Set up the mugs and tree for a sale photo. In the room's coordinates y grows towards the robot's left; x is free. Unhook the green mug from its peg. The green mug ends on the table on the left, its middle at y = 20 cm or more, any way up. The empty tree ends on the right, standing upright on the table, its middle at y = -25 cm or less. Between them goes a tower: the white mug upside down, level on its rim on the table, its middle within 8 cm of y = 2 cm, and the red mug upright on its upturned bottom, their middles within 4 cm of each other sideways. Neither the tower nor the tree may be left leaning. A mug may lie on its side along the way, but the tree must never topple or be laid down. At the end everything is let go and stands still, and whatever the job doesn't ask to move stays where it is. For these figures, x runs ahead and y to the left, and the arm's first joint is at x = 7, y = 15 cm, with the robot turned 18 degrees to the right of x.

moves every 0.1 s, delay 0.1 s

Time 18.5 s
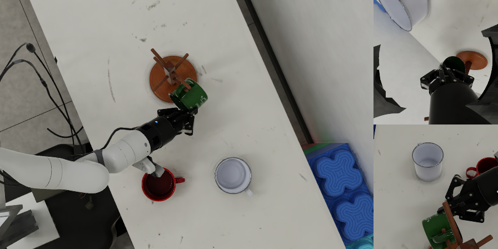C588 R506838272566559546425552541009e387724240

R506485478496498501493
R490487476492497503493e500488534
R477491481490497504493e492486537
R470495486490496504493
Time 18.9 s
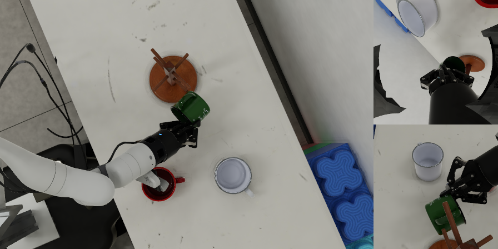C588 R503834263562567542421552534009e388721249

R467497490491496504493
R480497494494498502493
R480497495494498503493
R471499492492497504493
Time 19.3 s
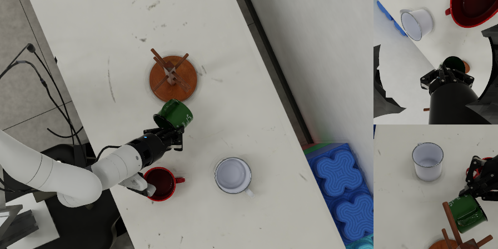C588 R491835259555574537417550524009e382718259

R467498490490496504493
R479497494494498502493
R479497494494498503493
R470499492492497504493
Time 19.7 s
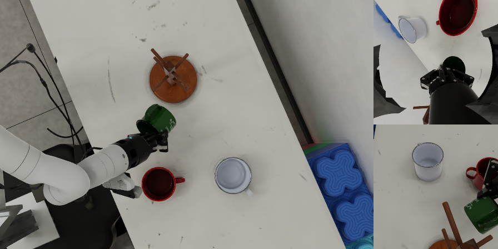C588 R480835256549581531413547515009e378715268

R467499491490497504493
R479498495494498503493
R478499498493497503493e488498519
R470501498490496505493e484498529
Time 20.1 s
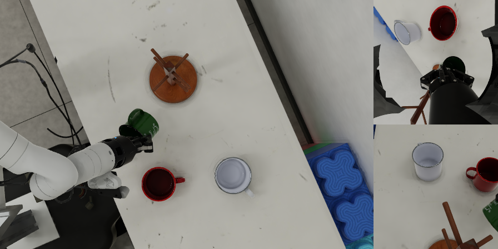C588 R468836253543587523410543506009e373714278

R470499499490496505493
R471500504488496505493
R468502509486495506493
R477502509490496505493
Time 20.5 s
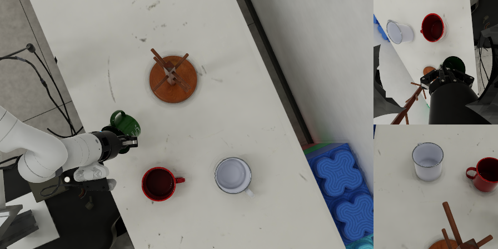C588 R455837255533594510406534493009e369715293

R481502513490496505493
R477504519486495507493
R483503517490496505493
R488504519490496504493
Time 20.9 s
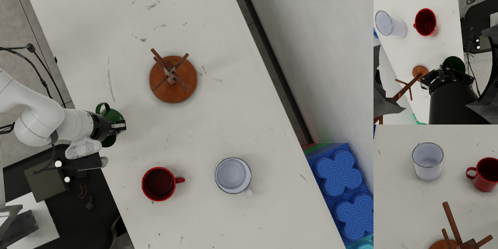C588 R447838261526597498405525483009e365720314

R487505526488496506493
R487505525489496506493
R492505525490496505493e491524543
R494505530490495505493e490528544
